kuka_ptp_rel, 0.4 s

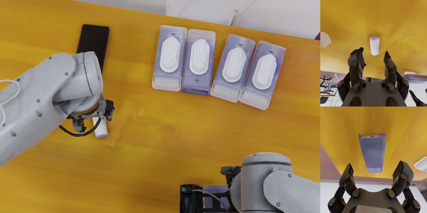R joints -17 -53 4 -112 -26 -25 87, 319 -96 96, 2 3 -100, 98 19 2, 116. L joints 35 -53 -34 -82 28 57 -85, 445 246 61, 0 0 -100, 41 -91 0, 54. Camera 228 45 882, 32 6 -95, 20 -98 0

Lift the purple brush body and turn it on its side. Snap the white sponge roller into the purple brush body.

R: PTP_REL {A1 6.17, A2 -1.48, A3 -6.99, A4 0.75, A5 2.25, A6 0.49, A7 -3.58}
R: GRIP(116.0)
L: GRIP(53.6)
